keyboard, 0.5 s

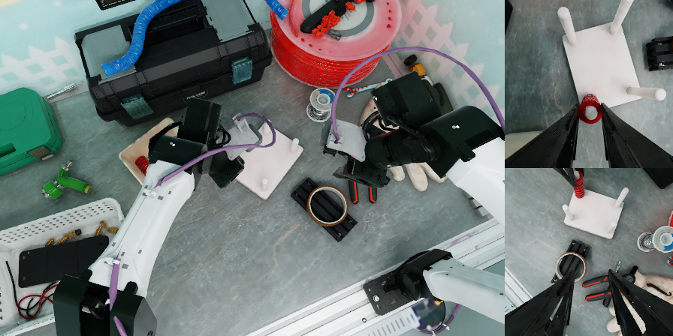R 178 601 214, -41 91 12, 29 0 96, 47. L -37 686 249, 38 88 27, 61 -2 -79, 29. Camera 753, 0 95 32, 100 0 0

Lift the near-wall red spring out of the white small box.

L> s1 i1 j1 z17
